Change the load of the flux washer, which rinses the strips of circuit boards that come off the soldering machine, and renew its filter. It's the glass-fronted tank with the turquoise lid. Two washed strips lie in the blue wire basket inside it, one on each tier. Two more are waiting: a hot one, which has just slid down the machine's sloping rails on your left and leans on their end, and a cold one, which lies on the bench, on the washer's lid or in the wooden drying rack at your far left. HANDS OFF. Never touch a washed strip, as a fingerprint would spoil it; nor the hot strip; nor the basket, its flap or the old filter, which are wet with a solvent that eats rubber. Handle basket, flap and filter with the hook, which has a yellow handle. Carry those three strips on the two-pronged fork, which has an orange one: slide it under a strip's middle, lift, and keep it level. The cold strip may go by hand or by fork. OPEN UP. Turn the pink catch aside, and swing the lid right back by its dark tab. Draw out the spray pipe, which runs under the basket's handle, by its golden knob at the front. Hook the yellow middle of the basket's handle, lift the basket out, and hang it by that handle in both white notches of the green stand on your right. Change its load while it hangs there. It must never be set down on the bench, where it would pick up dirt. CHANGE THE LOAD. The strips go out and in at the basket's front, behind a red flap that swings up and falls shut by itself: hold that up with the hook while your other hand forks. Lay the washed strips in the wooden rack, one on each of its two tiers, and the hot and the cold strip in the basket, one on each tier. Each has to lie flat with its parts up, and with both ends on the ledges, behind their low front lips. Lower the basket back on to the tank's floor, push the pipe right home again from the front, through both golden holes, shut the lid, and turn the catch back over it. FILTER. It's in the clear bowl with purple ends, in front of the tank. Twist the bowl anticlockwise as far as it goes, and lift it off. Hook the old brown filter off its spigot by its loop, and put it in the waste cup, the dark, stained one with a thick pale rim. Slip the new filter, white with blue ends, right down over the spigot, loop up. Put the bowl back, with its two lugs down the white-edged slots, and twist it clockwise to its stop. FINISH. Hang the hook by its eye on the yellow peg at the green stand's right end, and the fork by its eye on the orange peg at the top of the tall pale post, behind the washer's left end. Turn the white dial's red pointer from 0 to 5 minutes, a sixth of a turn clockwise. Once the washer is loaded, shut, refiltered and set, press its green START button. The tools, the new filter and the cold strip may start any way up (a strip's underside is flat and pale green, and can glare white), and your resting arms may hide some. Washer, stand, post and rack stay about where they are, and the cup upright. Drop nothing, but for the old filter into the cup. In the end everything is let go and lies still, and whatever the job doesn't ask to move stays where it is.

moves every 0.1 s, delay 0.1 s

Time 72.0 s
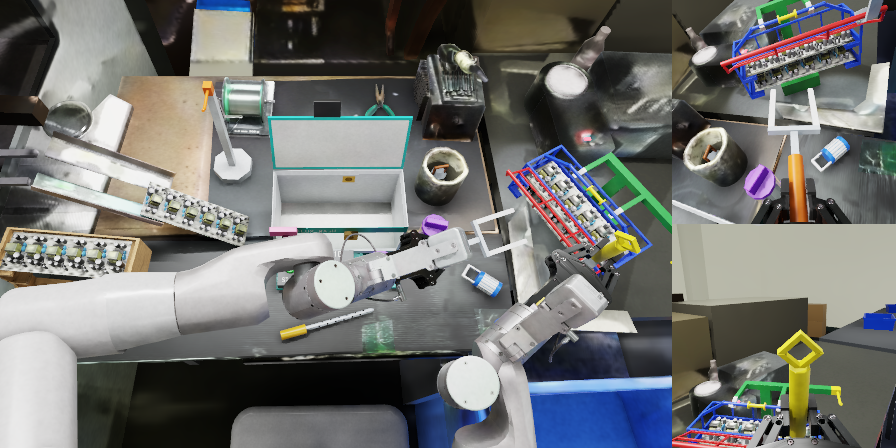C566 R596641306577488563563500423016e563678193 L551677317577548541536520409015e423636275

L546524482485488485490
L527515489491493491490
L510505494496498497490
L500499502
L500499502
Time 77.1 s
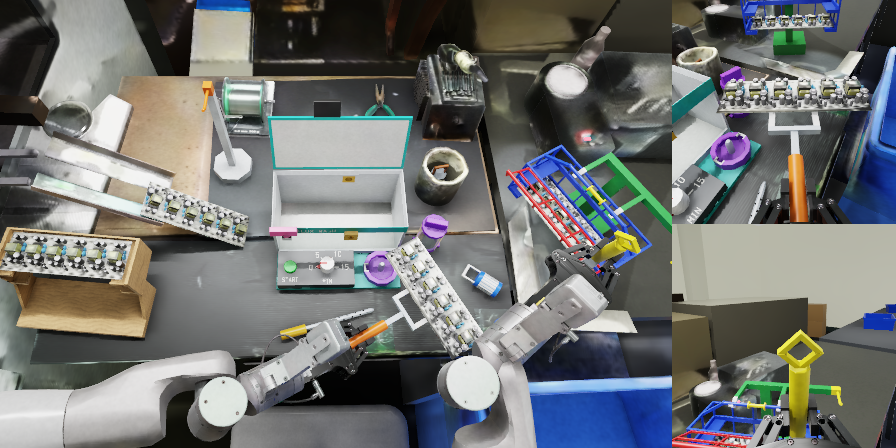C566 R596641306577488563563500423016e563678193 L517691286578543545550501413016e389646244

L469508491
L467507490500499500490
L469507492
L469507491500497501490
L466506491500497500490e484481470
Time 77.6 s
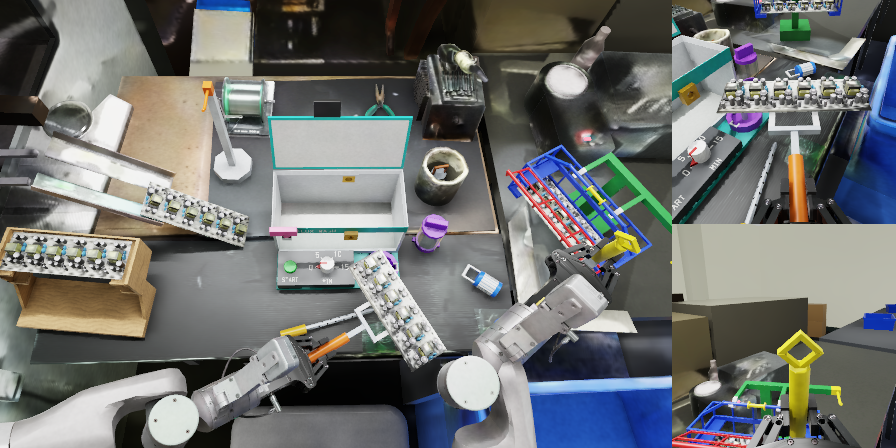C566 R596641306577488563563500423016e563678193 L501695282577543547551501414016e379637232

L469506491500497500490
L467506492500496501490
L466504490500496500490
L469504491500496500490
L469504490499495501490
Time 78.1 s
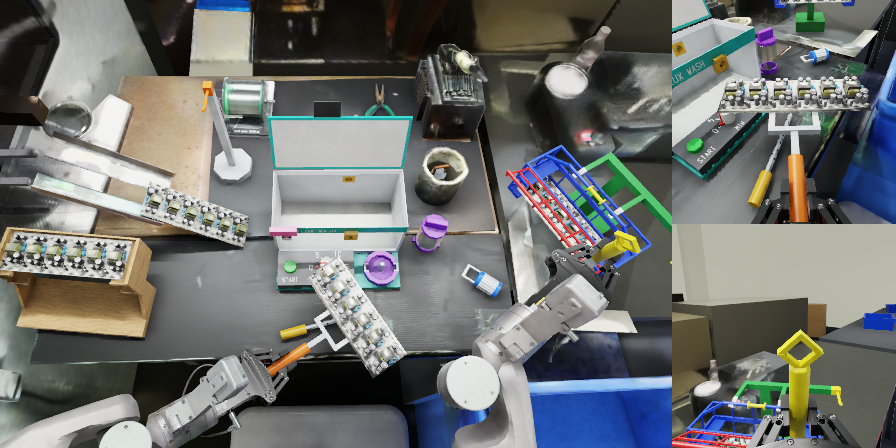C566 R596641306577488563563500423016e563678193 L485697277575542552556501417016e373627219

L466503489500494500490
L469503490500495500490
L469504488499494501490
L467502487500492501490
L469502487499493500490
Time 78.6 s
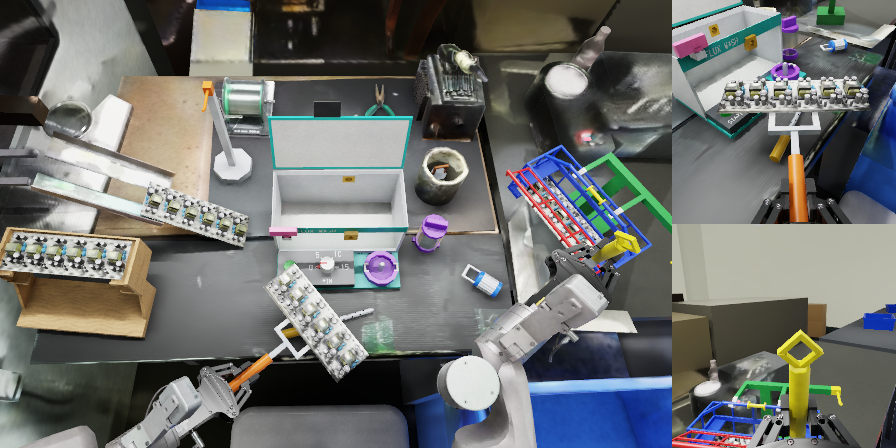C566 R596641306577488563563500423016e563678193 L470698272569542559565502424016e372616211

L470502486499492500490
L467502485500491500490
L471503485499492500490
L470503484499491501490
L468501484500489500490
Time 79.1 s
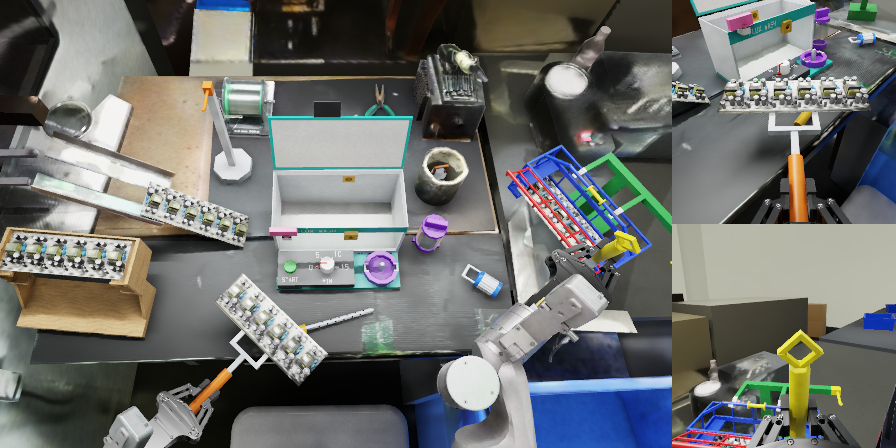C566 R596641306577488563563500423016e563678193 L455698266559542569575501434016e372607205

L471503484499490500490
L471503485499490501490
L468501485500489500490
L470502486499491500490
L469503489499491500490
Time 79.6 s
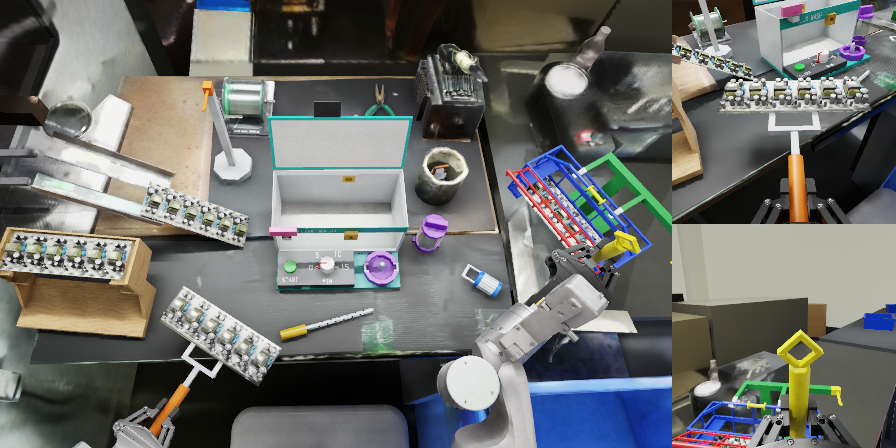C566 R596641306577488563563500423016e563678193 L439699259545541579587501450016e373602204

L465501493500489500490e501494503
L469501493499491501490
L470501496499492501490
L465500500500491500490
L467501501500492500490
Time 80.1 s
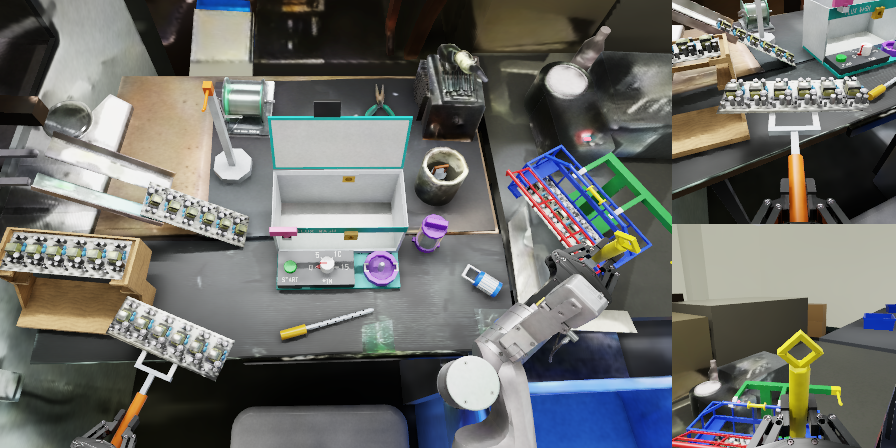C566 R596641306577488563563500423016e563678193 L421699256529542586595501467016e373599204

L469500503500493500490
L467499506500492500490
L469498507501493501490
L470498508501494501490
L469498509500494500490
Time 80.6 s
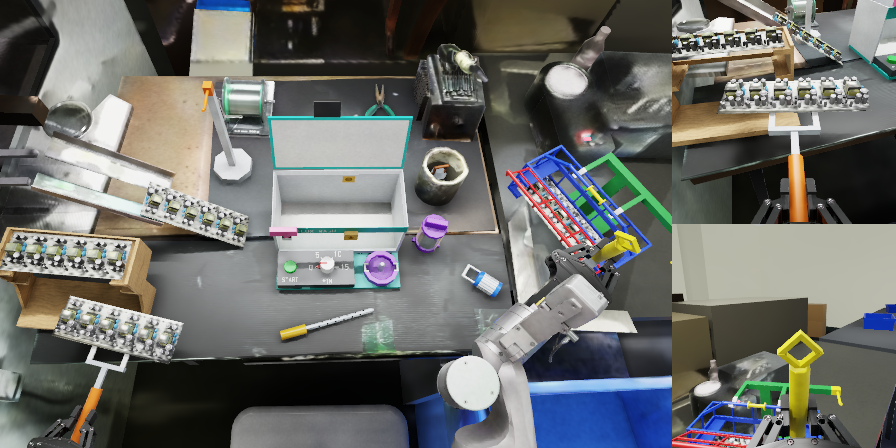C566 R596641306577488563563500423016e563678193 L405699258517542589598500481016e374597204

L471498509500495500490
L484498506
L487498505501498501490
L486498505501497500490
L485498505
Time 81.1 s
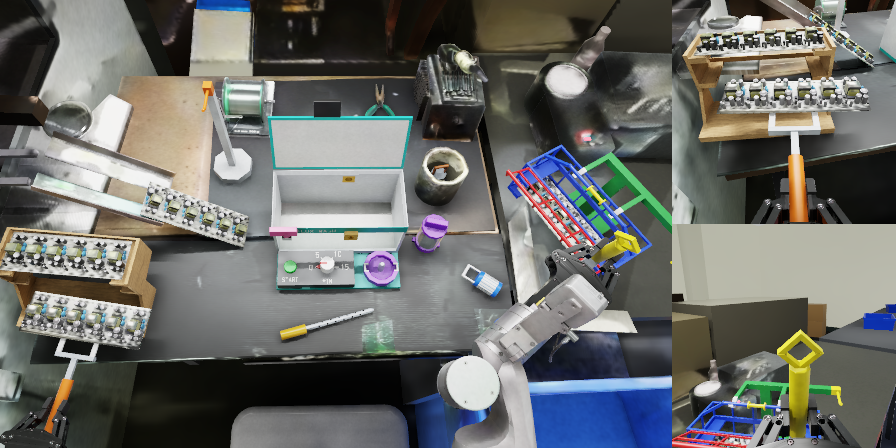C566 R596641306577488563563500423016e563678193 L396699261512542590599500487016e374595204

L489498504500499500490e502496492
L491498504500498501490e502497490
L491497505
L492497505
L493497504501499500490
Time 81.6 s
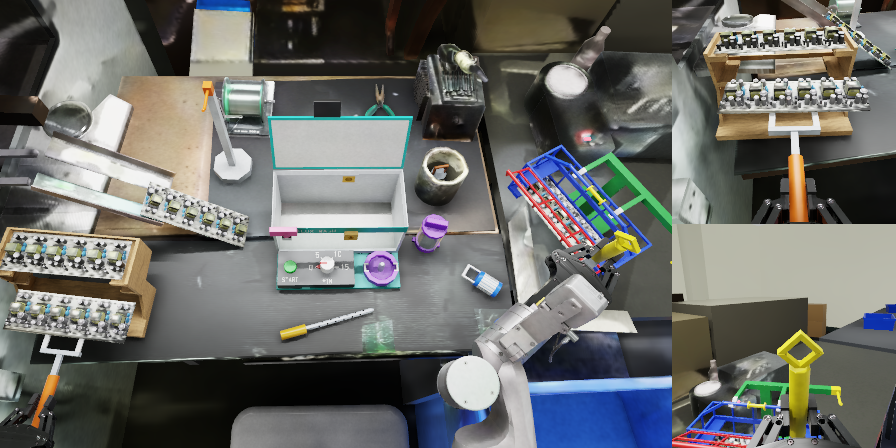C566 R596641306577488563563500423016e563678193 L391699262509542590599501490016e375594202

L493497504
L495498502501499500490
L497498501e501499492
Le501499492
L499498502
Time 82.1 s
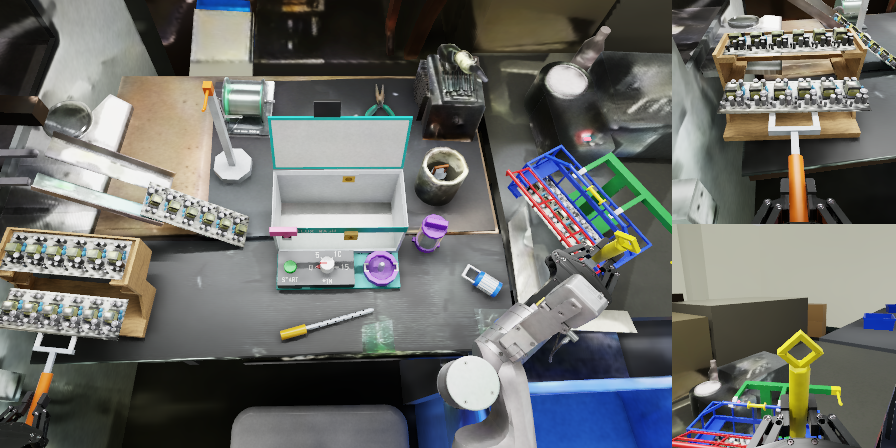C566 R596641306577488563563500423016e563678193 L389699263508542591600501491016e375594201

L499498502
hold
hold
hold
hold
L501500504499499500490
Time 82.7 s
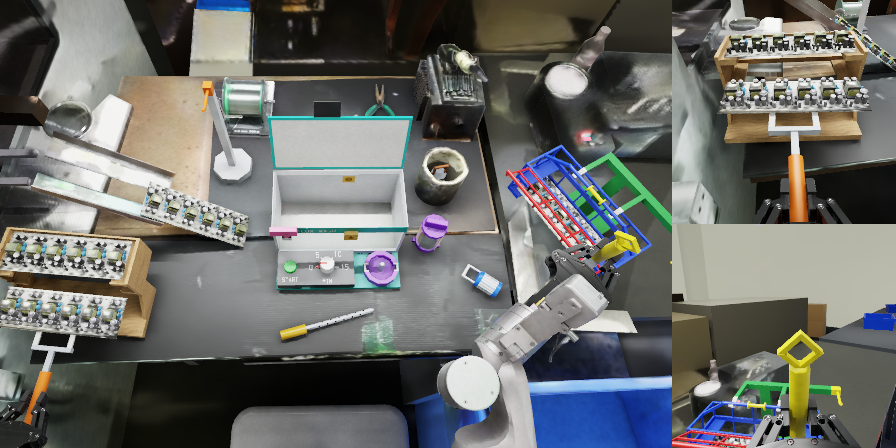C566 R596641306577488563563500423016e563678193 L388699264507541591600501491016e375594200

L502499507498498500490
L504498518
L504498526
L504498531
L505499532
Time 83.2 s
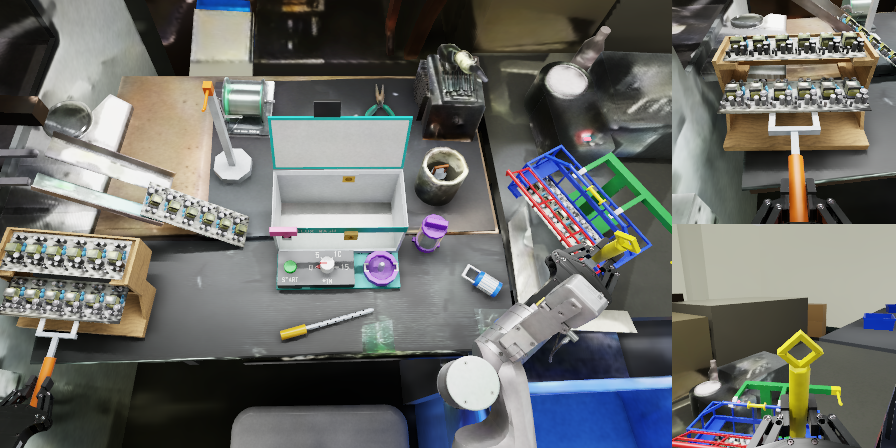C566 R596641306577488563563500423016e563678193 L389699271505544590600501494016e375593200

L504498520
L504498517
L503500518
L504499520
L502499512
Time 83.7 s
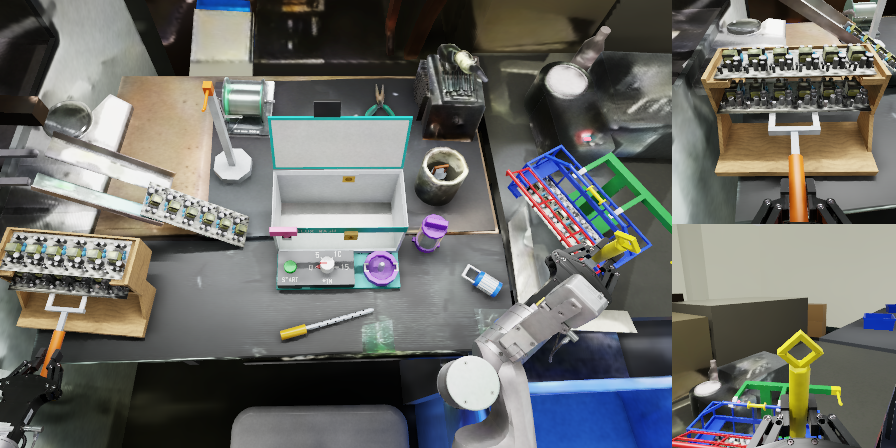C566 R596641306577488563563500423016e563678193 L390699281505543590600501494016e374596200

L501500509
L501501510
L502500509
L501502505
L500506502
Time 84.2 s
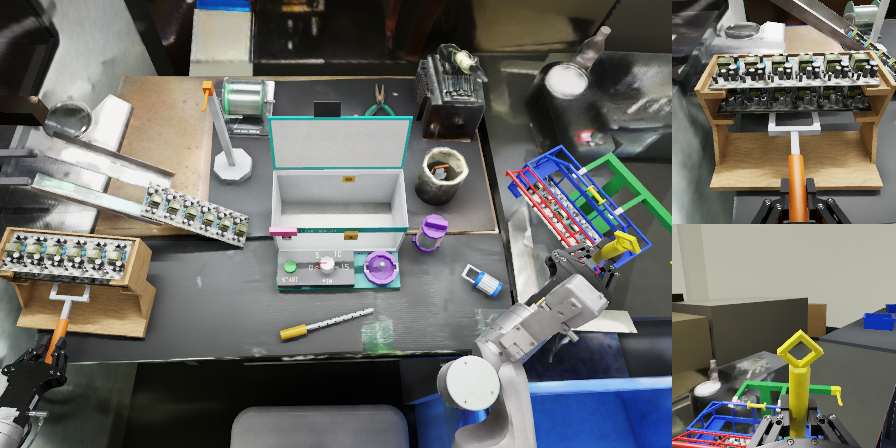C566 R596641306577488563563500423016e563678193 L390699285506543590600501493016e374597201

L500506501
L501506500
L501507500
L501507500
L500504499
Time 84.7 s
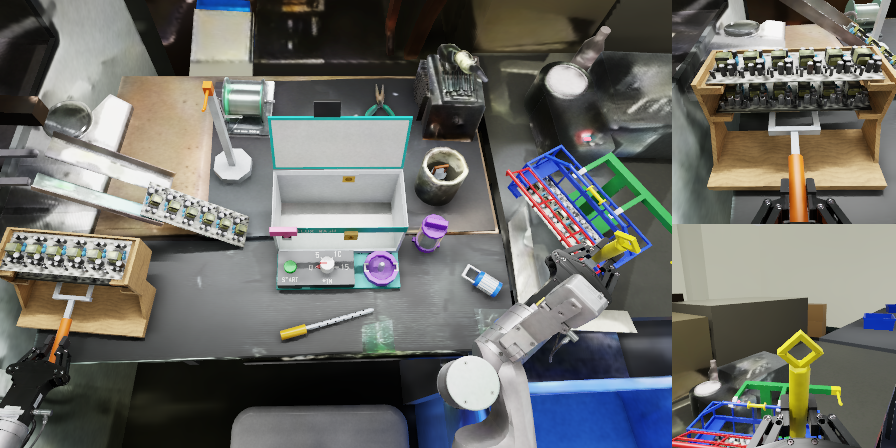C566 R596641306577488563563500423016e563678193 L390702286506542590600501493016e373600202

L500502499
L500502499
L500502499
L500502499
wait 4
L500500491
L499500483
L496500474
L496500470
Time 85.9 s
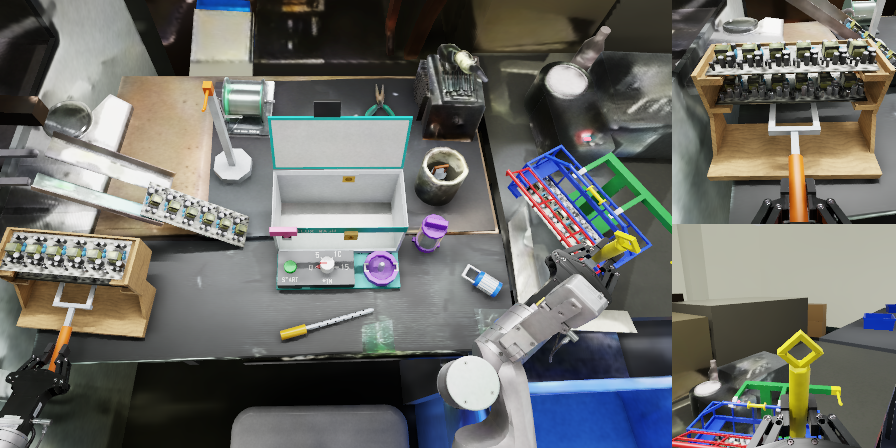C566 R596641306577488563563500423016e563678193 L390702280506542591600501493016e373599202

L495501466
L495501467
L496501477
L497479486500500500490
L497456490
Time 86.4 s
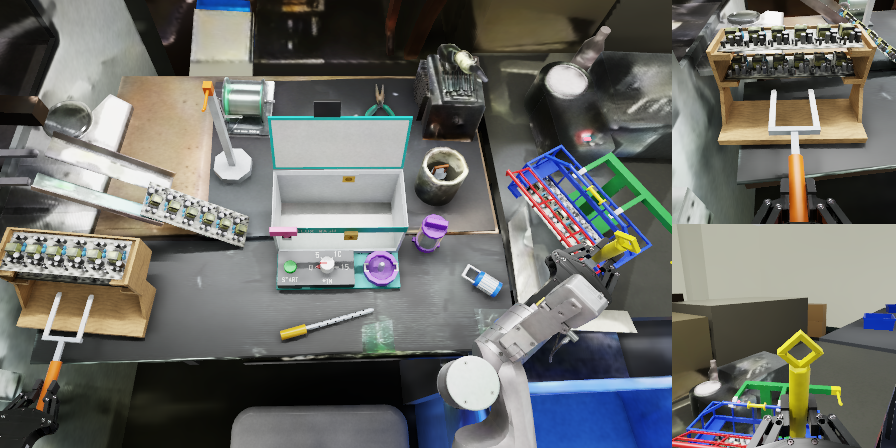C566 R596641306577488563563500423016e563678193 L390701268507543590600500492016e374596201

L495466494
L497487498e506489490
Le501500493
L499498502
L499498502
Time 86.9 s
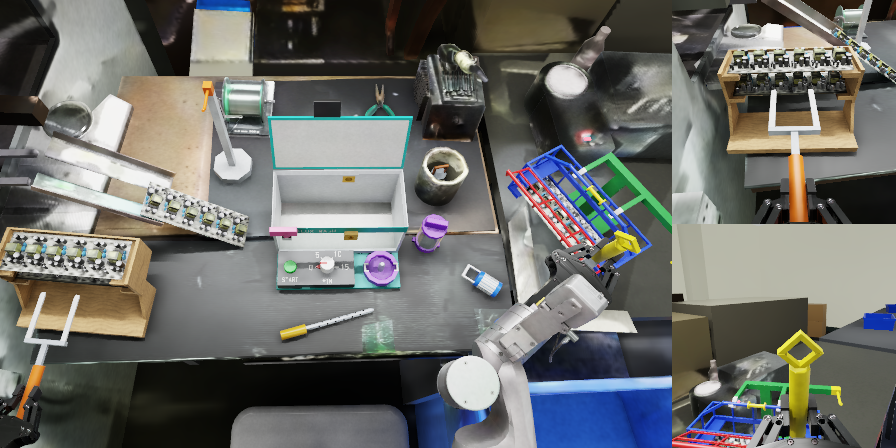C566 R596641306577488563563500423016e563678193 L389692265507542590600500492016e378586197

hold
hold
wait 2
L500500511
L501500521
L504498529
